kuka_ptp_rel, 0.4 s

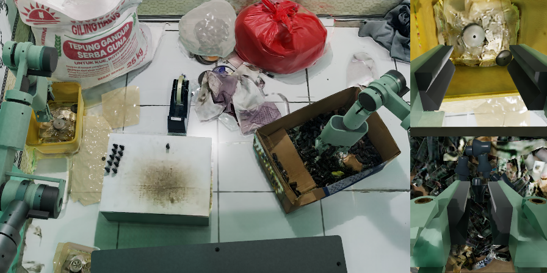R joints 142 -58 -140 -65 66 83 46, 498 -355 62, 1 6 -100, -20 -98 -7, 14. L joints 33 90 -97 -48 0 97 -99, 646 444 162, 12 6 -99, 99 -3 11, 45. Camera 13 37 1355, 40 -2 -92, -6 -100 0

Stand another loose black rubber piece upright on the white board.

R: PTP_REL {A1 -0.22, A2 -0.70, A3 -0.36, A4 1.57, A5 -0.22, A6 -1.08, A7 -0.77}
R: GRIP(13.6)
L: GRIP(46.4)
